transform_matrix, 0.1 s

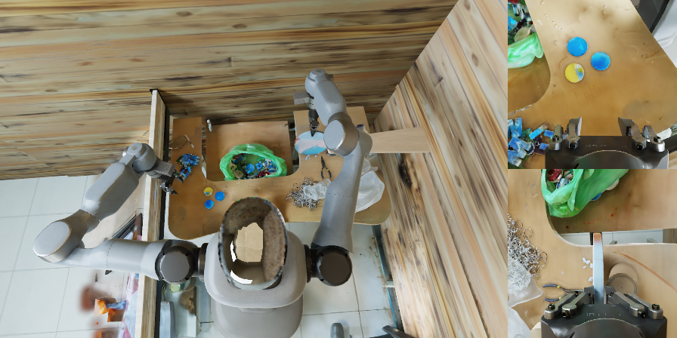R 602 -263 150, -21 -10 -97, 98 1 -21, 13. L 335 348 125, -6 -20 -98, -96 29 0, 54. Camera -50 -11 1258, 39 2 -92, 1 -100 -2
right matrix: -0.031 0.977 -0.209 0.602 0.995 0.010 -0.101 -0.263 -0.097 -0.211 -0.973 0.150; gripper: 0.013
left matrix: -0.287 -0.956 -0.059 0.335 -0.936 0.293 -0.197 0.348 0.205 -0.001 -0.979 0.125; gripper: 0.054

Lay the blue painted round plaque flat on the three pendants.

right matrix: -0.029 0.978 -0.207 0.602 0.995 0.008 -0.100 -0.263 -0.097 -0.209 -0.973 0.169; gripper: 0.000
left matrix: -0.288 -0.956 -0.061 0.335 -0.935 0.294 -0.197 0.348 0.206 0.000 -0.979 0.125; gripper: 0.055
